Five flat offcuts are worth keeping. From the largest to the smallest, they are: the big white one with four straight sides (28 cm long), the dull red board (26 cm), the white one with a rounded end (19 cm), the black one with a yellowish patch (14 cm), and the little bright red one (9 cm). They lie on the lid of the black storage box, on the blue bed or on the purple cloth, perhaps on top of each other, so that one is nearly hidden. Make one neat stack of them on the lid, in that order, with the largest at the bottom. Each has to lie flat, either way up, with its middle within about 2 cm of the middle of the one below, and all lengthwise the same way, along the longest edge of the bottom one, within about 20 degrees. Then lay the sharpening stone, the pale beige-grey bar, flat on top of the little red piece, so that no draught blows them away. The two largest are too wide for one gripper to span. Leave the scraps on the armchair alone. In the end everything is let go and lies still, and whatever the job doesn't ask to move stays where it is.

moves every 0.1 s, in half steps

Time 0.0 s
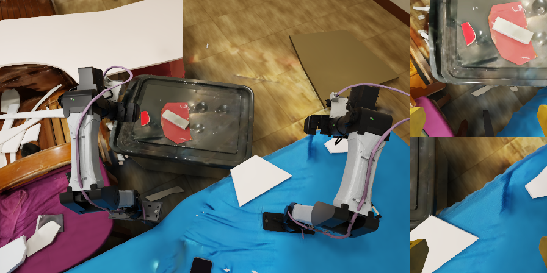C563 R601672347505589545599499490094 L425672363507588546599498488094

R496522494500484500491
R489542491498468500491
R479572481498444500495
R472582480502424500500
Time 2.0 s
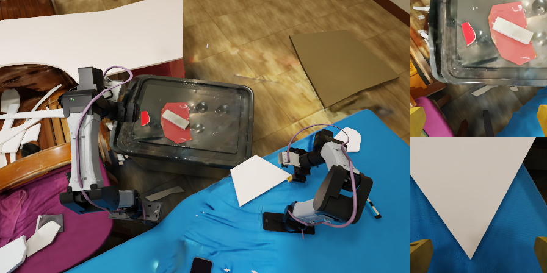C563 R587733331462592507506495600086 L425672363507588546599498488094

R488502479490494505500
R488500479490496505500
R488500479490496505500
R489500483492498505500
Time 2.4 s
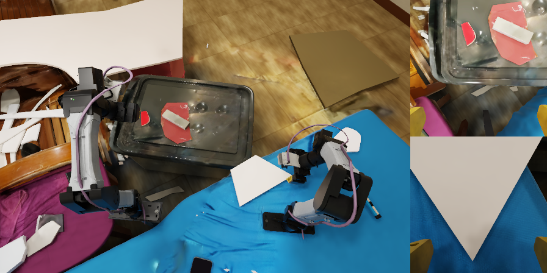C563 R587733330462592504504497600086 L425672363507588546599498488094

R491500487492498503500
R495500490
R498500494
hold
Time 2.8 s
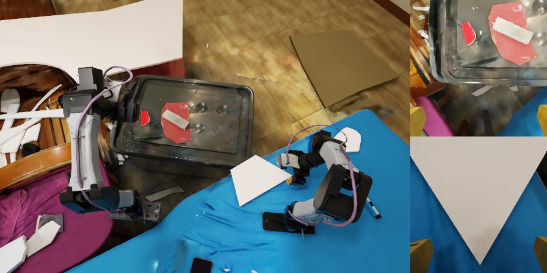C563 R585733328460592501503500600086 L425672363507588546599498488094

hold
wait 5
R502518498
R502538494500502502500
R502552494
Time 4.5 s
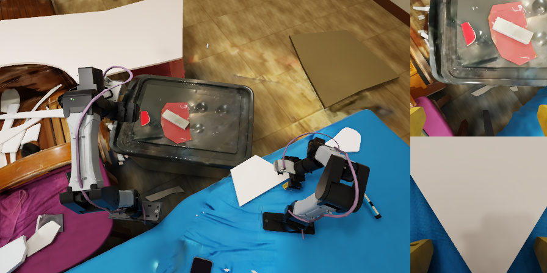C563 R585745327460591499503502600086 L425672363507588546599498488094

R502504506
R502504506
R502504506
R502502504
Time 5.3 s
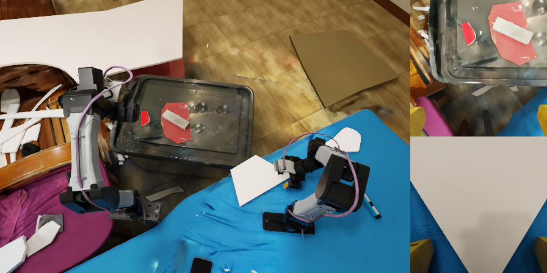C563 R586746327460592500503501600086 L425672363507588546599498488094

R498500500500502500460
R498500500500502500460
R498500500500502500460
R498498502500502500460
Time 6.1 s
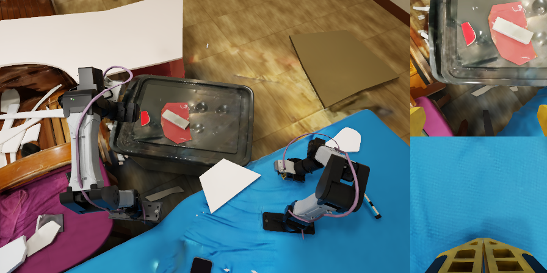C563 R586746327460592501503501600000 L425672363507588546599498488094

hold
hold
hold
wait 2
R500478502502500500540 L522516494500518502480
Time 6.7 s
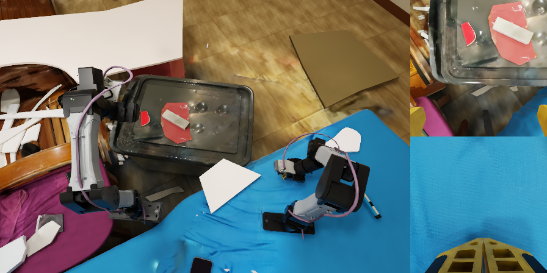C563 R586746327460592500504501600007 L425672363507588546599498488090

R500458502502500500540 L545532491500536502480
R486434495502506500540 L579554480500564504489
R471420486500514500536 L604560474504584504500
R421438458496536502529 L618564473508598503500
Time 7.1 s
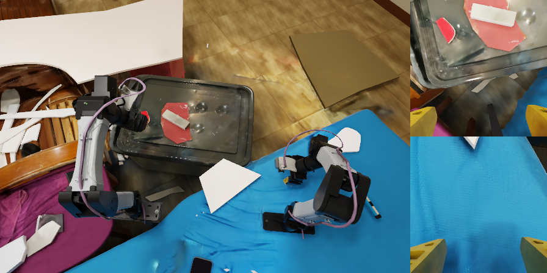C563 R584737328462592506507496600068 L436683360517591538592499460075

R379460437492558503512 L623564475510602503500
R364486424488572505500 L623564477512606501500
R377498435488582505500 L623564479512606501500
R405502463488586503500 L623566477514606499500
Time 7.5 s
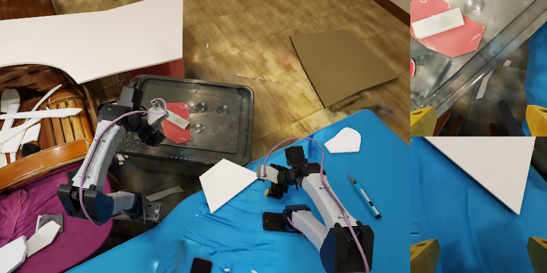C563 R561733314462592512525498597074 L454695355532591526560502420075

R420504478490586501500 L625570477512606499500
R427504483494586498500 L625576477512606497500
R429502491500586498500 L625576477510606495500
R428500497504588498500 L622574473512606493500
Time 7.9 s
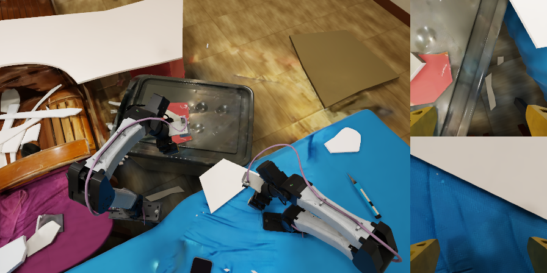C563 R547734304468594513548504588074 L473708351539591509511505401075

R422498504508590499500 L624574471512606493500
R425492511510584503500 L622576467509606491500
R423480522517578509500 L620578465507608491500
R442472534521560517500 L612574470507604489500
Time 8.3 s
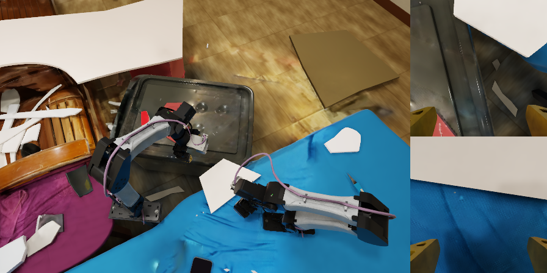C563 R538736299481596518571501570074 L490723347538592489459505409075

R459472537519542517500 L608566474509600485500
R477478538517526515500 L585552478507584483500
R480482534517516511500 L563544479505568486500
R480482530515510509500 L535522481501544490500
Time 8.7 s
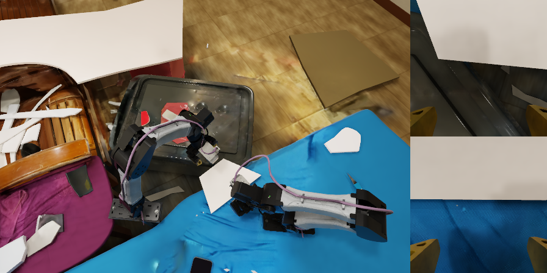C563 R537735300481596523579501561074 L503734345534592479428511432075

R480482530515508509500 L521504484499526492500
R482484523513506507500 L513492485495516492500
R485488517510502505500 L509492485494510494500
R493494511506500502500 L509492485492508495500
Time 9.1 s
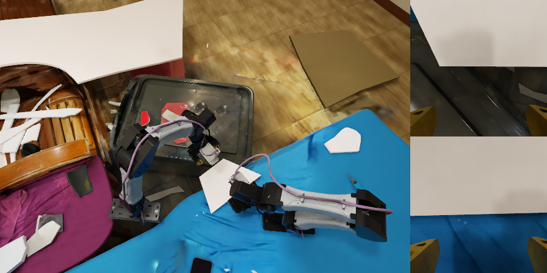C563 R534733303478593529581501559074 L504734346535591479423515438075

R498498504 L507494483492506497500
L505496484492504499500
L499500484492502501500
L497502488494500500500
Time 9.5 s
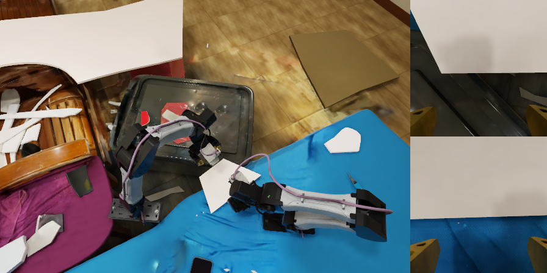C563 R534733303478593530581500558074 L505734344536590475422514439075

L498502494
hold
hold
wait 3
R498522494 L499524492496500506500
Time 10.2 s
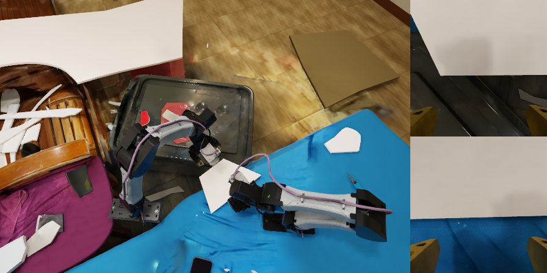C563 R534733303478593530581500559074 L505734344536590474422514439075

R493542490 L501546482491502511500
R493556490498500498500 L501564480487502513500
R499562490 L501568484487500513500
R500552496498502500500 L500556494491498511500
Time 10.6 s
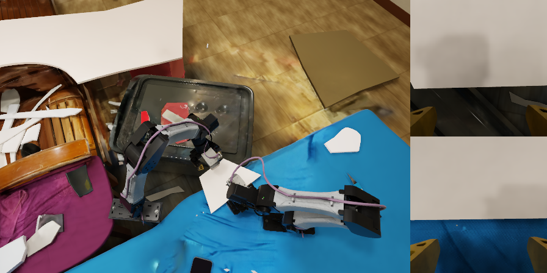C563 R534740302481594528580498560074 L505743341529590468420504440075

R496542498 L502546500493498509500
R496532498 L502532502494498506500
R500528496 L504524504
R504520496 L509508507
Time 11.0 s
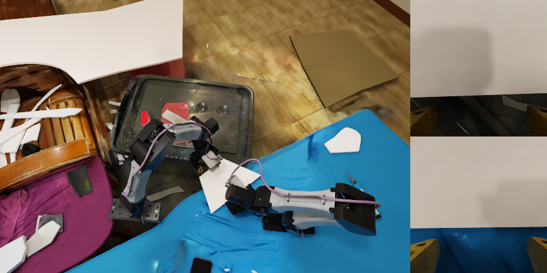C563 R532744303480594528580499560074 L503749339525590464420498439075

R506516496 L511500509
R506514496 L511498509
R508514493 L509498507
R510514493 L509498507
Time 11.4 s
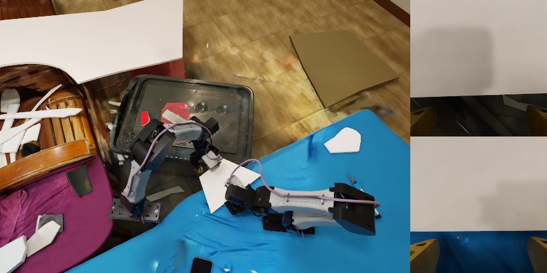C563 R532744303479593529580500560074 L504749340526590464421498439075

R512514493 L509498507
R510512493 L509498507
R506508496 L504500506
L502500502
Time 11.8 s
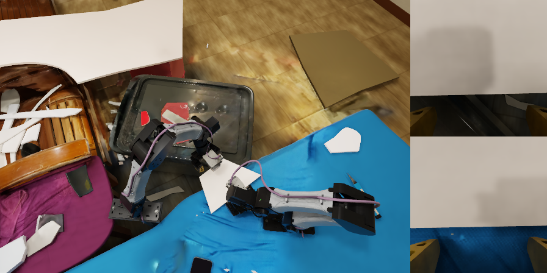C563 R533746302480594528581499559074 L505749341527590465421500439075

hold
hold
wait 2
R498500504 L504502494
R493500509 L509502487
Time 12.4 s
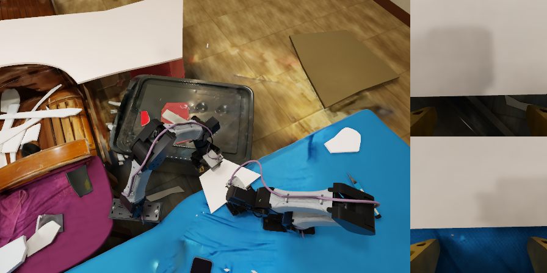C563 R533746302480594528581499559074 L505749340527590465421500439075

R491500513 L511500483
R485496515 L511500483
R485494517 L507500485
R485494517 L505500486
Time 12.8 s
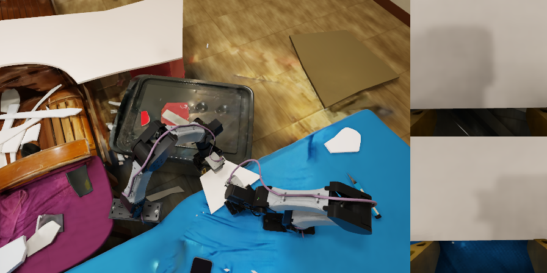C563 R532746303480594528581500559074 L507749338526590465421500439075

R489494515 L503500488
R489494513 L503500488
R489494513 L503500488
R489494511 L503500488
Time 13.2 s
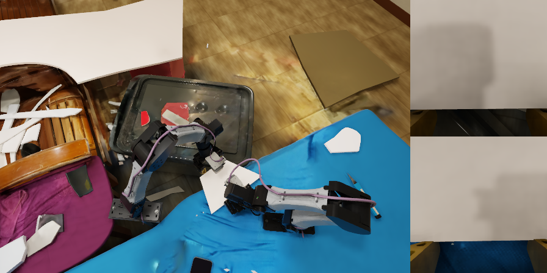C563 R532746304481594527581500559074 L507749339526590466421499438075

R489494511 L503498488
R489494511 L503498488
R489494511 L501496488
R489494511 L501494488
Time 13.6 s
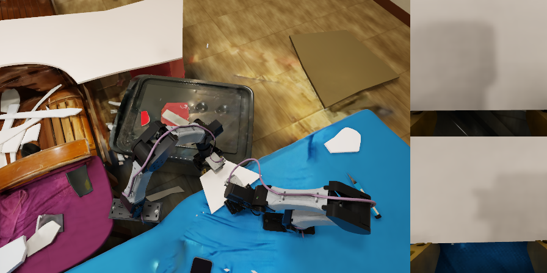C563 R532746304481594527581500559074 L507750339526591466421500438075

R489494511 L501494490
R489494511 L501492490
R489494511 L501492490
R489494511 L501492490
R489494513 L501492492
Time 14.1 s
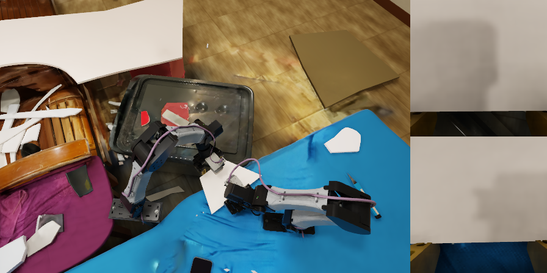C563 R532746303481594527581500559074 L507750338526591467421500438075

R489494513 L503492492
R489494513 L503492492
R489494513 L502494494
R489494513 L502494494
R489494513 L502496494
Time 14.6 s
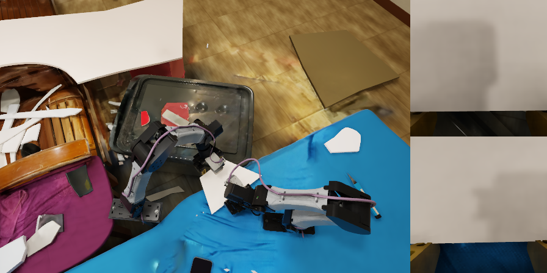C563 R532746303481594527580500559074 L507749338526591467422500438075

R489494513 L504496494
R489494513 L502498494
R489490513 L504492494
R489484513 L504488494
R489478513 L504480496
R487470515 L502476498
R485464519506502504500 L502474500
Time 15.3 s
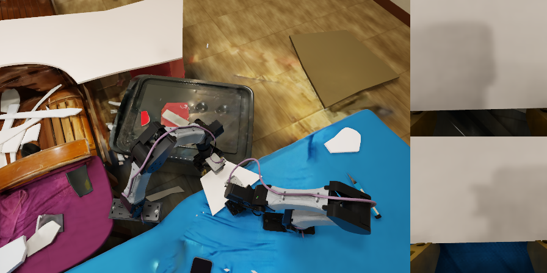C563 R533746302483596523580499560074 L508747337526590466421499438075

R482460523510502505500 L500474504
R478460526513502509500 L497484508
R472460530513502513500 L495492512
R470462530513502513500 L495500514
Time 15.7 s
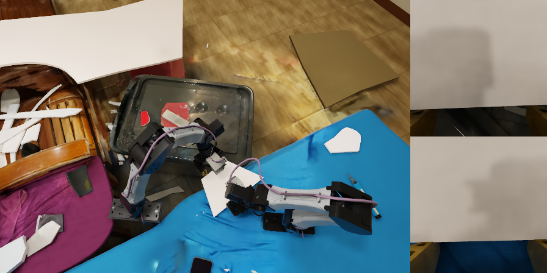C563 R535746301486596522580498560074 L508744335527589464421499439075

R468466530515502513500 L495502516
R466466531515502513500 L495502518
R466466531515502515500 L495502520
R466468531513502515500 L495502518
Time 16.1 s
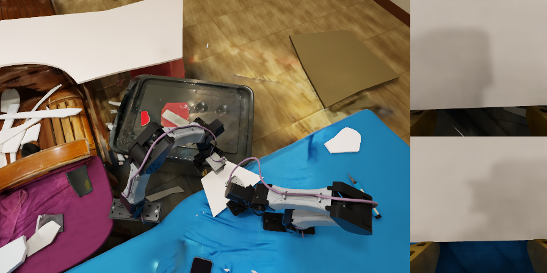C563 R535744301485596522580498560074 L508744335527589463421498438075

R468472530513502513500 L497504516
R474478526513502511500 L499506514
R477486520511502509500 L503504508
R483490513509500507500 L506502502
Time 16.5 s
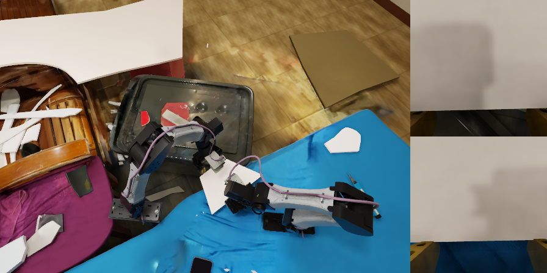C563 R533742304484595526580498559074 L507744337525590466421499438075

R483492511507500508500 L506504500
R483492509505500508500 L506502498
R484494507505500508500 L506502496
R484494505503500508500 L508502495
R484494505503500508500 L508502495
R484494505503500508500 L508502493
R484494505503500508500 L508502493
R484494505503500508500 L508502493
R484494505503500508500 L508502493
R484494505503500508500 L508502493
R484494505503500508500 L508502493
R484494505503500508500 L508502493
R484494505503500508500 L508502493
R487494515505498508500 L506502500496498498500
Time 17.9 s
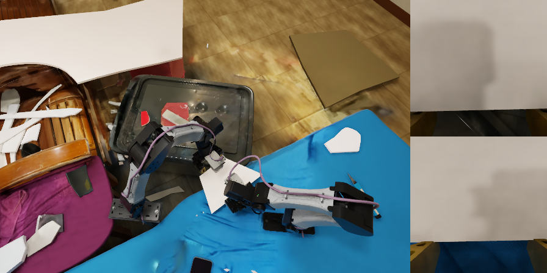C563 R533742304484595527580497559074 L507744338525591467421499438075

R488494523507494510500 L505502508496494498500
R489496537509490513500 L503502516494490496500
R487496543511488515500 L501504520492488497500
R489502547511484517500 L499506520490486497500
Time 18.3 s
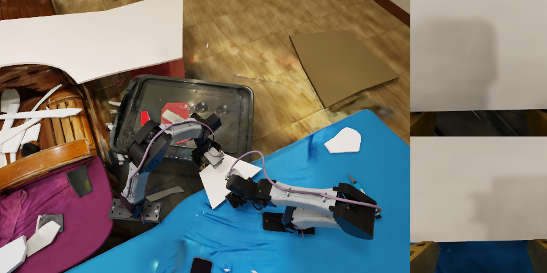C563 R533741310481593531578495562074 L506743343528591470424502435075

R489506545509482517500 L501510518490486497500
R487506543505480516500 L499510516488484499500
R485506539501480514500 L497510512486484499500
R485506539499478514500 L495512512484482501500
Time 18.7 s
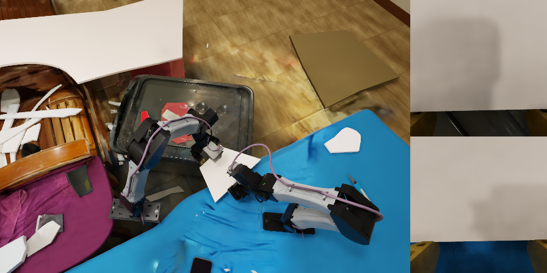C563 R535741319477591534574494567074 L505743350531591473428504430075

R483508539495478512500 L495512510484482501500
R483508541493476513500 L495514512484482501500
R479504542493474511500 L493514513484480501500
R477500544493474513500 L491514517482478501500
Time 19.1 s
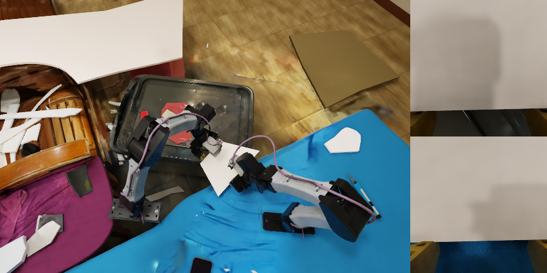C563 R537742326475591533570494571074 L505743355534591476433505426075

R475498546493472515500 L489514517482478501500
R475500548491472515500 L491514521482478501500
R473502548491470515500 L491514521482478501500
R472502550491468515500 L491514521482476501500
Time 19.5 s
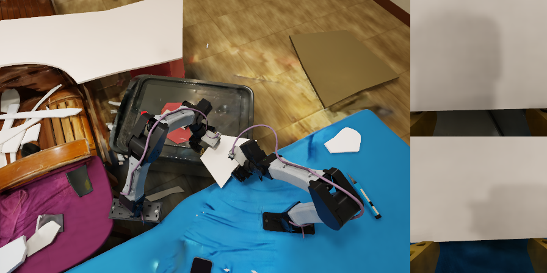C563 R538742337474591531563492577074 L504743363536591480441506419075

R472502550489466517500 L489516521482476501500
R472502552489466517500 L490516523482474499500
R470500550487466519500 L492516525482474499500
R467502546485464519500 L494518527482474499500
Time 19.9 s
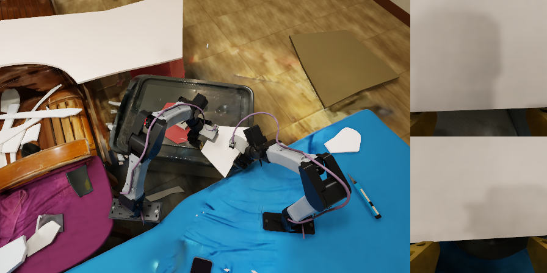C563 R540741353473591530554489584074 L501743371539591484452505412075

R465506541481462521500 L498516530484474499500
R462510535479462522500 L500516530484474499500
R462514529479462522500 L500518526484476499500
R459518521478464522500 L500522524484476499500
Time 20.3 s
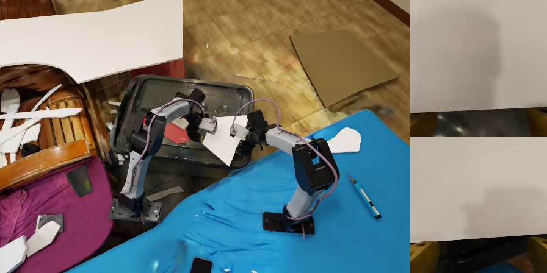C563 R542741369471591529543486589074 L500743379541590488464504407075

R457524513474464522500 L498526526486476499500
R454530505472464524500 L500530530488476499500
R454534499470466524500 L502532532490478497500
R453540491466466525500 L503532536492478497500
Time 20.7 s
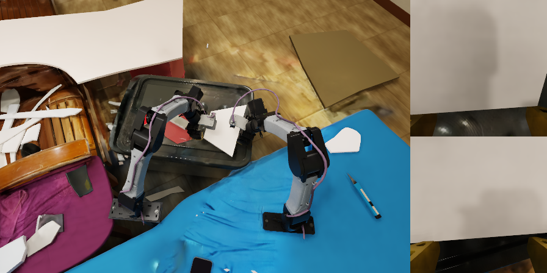C563 R543742382470591528533483593074 L499745385542590490474501403075

R453544483464468525500 L503532538494480496500
R452546477462468525500 L505530542496480496500
R452548469462470525500 L505530542498480496500
R451550463460472523500 L505532542498480496500
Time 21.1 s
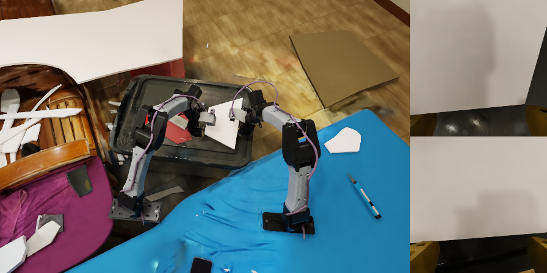C563 R543744393468591526523481595074 L499748389543590491482499402075

R451550459458472523500 L503532542498482496500
R452552451456474523500 L501532542500482498500
R452554445454476523500 L501532540500484498500
R453560435454478523500 L501532536500486498500
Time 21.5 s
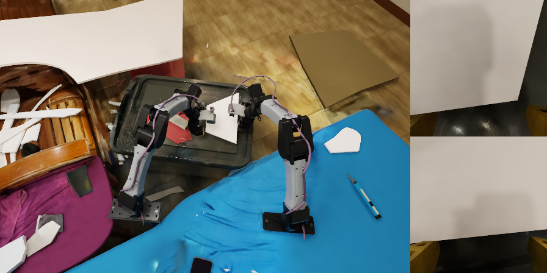C563 R543745402467591525515479597074 L499751393543590493489497401075

R453564429452480524500 L501534536502486498500
R452570415452484526500 L498538530502488498500
R453572407452486526500 L498542526504490498500
R453564401452488526500 L498534524504492498500
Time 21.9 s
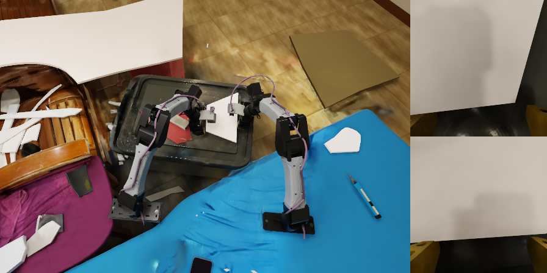C563 R543749404467591523511480597074 L499754395544589493492497400075

R453556403454490523500 L495528520504494500500
R453552403454492523500 L493524517502494500500
R453550403454492523500 L493522517502494500500
R453550403454492523500 L493524517502494500500
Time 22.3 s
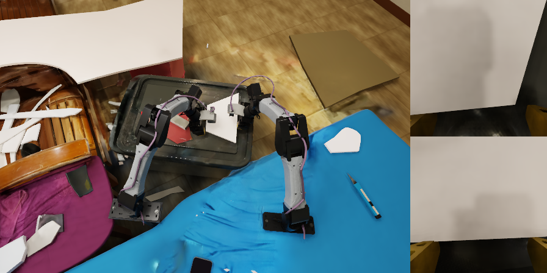C563 R543750404466591522511480597074 L500755395544589494492497400075

R453550403454492523500 L493524517502494500500
R455546407454492523500 L493520515
R458534413457492521500 L495510516504496500500
R460516425465492521500 L497504516506496500500
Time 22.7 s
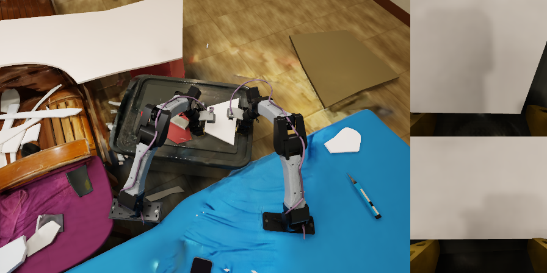C563 R542756400464592514512490599074 L499757396545589494494496400075

R463500438473492518500 L499504510
R468496452481492517500 L500502506
R471494462485492513500
R472492470489492513500 L504502498
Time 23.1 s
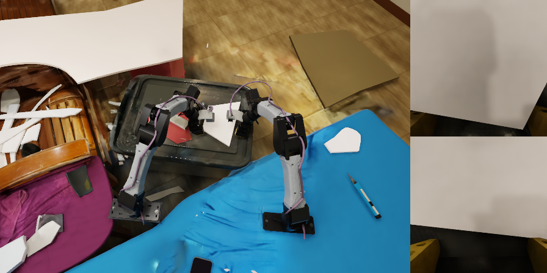C563 R541756396462592508513497599074 L498757398545589496496498400075

R474492472491492513500 L504502496
R474490480495492512500 L504502494
R477490488497494510500 L504502494
R479488491499494510500 L504502494
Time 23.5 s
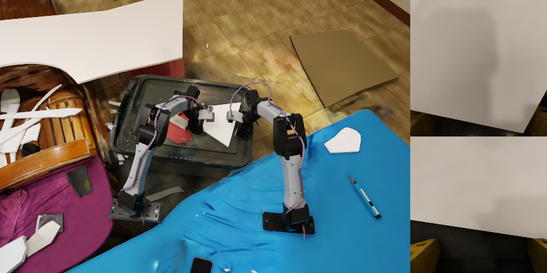C563 R540757394460592505512500599074 L498757398545589497496498400075

R479490491499494510500 L503502492
R479490491499494510500 L503502492
R479490491499494510500 L503502492
R479490491499494510500 L503502492
R479490491499494510500 L503500492
R479490491499494510500 L503502492
R479490491499494508500 L503502492
R479490491499494510500 L503502492
R479490491499494510500 L503502492
R487488491499494508500 L495500492
R497488490499494510500 L489500493
R503486490499494510500 L483498493
R509484489499494508500 L477496492
R511478491498496506500 L477490492
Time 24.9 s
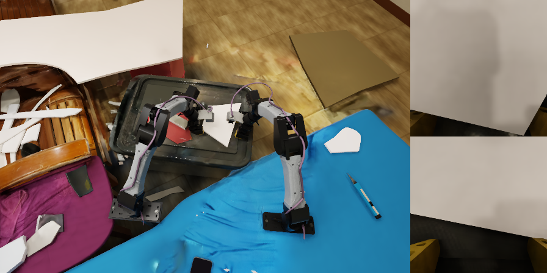C563 R540756393458591504510500599074 L498757399546589498495500400075

R514474493 L477484492
R516454497504500504500 L479466489498502502500
R516436503508502503500 L479446491502502500500
R521404509512502501500 L475414492504502502500
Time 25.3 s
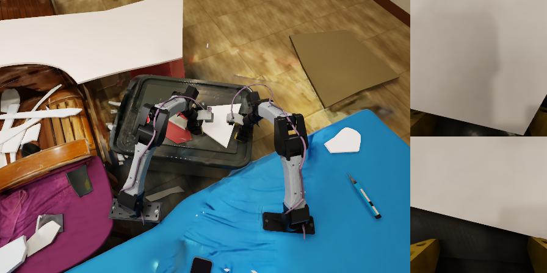C563 R539755389455589499507505600074 L497757398546589497494500400075

R526372522518504499500 L470382498506502502500
R564364523520532497500 L421384518511524519500
R600366519518560495500 L370400535515544539500
R643402510512590493500 L329438542520558555500
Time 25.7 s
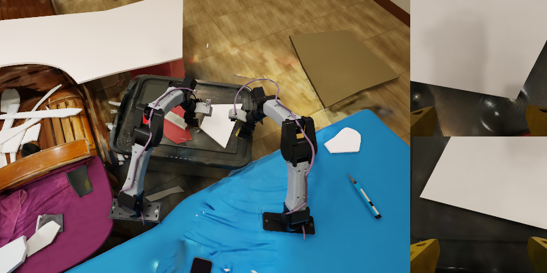C563 R541740385452588505515502599074 L493740404543590502480512403075

R677438513507610491500 L292488531517562569500
R696468520505620488500 L304534500505554570500
R698480522505622486500 L337542488500546562500
R696474524509624483500 L387522486497532544500
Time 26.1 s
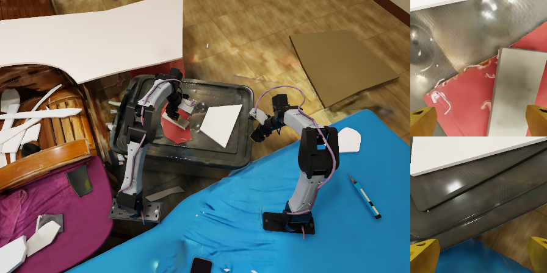C563 R561738379459589520560510580074 L471742409521598505454514412075

R698468522511624483500 L425506483496518530500
R704464521513626481500 L443500482494508523500
R706464517511626481500 L448500480491502519500
R709466509511628481500 L453498481491498517500
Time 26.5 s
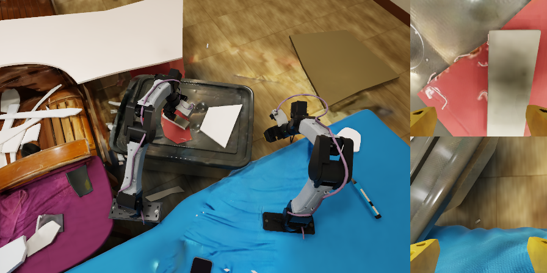C563 R579737377472590533589510545074 L468743409516599505447513416075

R711466501509628481500 L455496481491496515500
R712466495509630481500 L463496481491496513500
R714464491509630481500 L471494484493496509500
R715464482509630479500 L479494487494496504500
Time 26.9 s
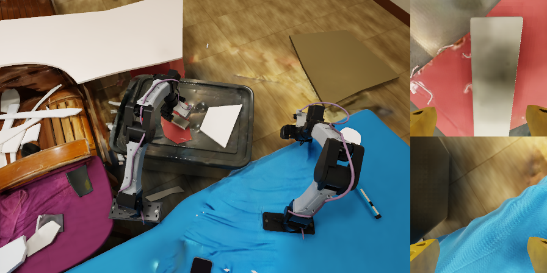C563 R603738374495592539599511487074 L464743407510599502447507415075

R717462474509630479500 L491492493
R718460470509630479500 L500492498
R718460470508630477500 L504490502
R714462470506626477500 L504490504
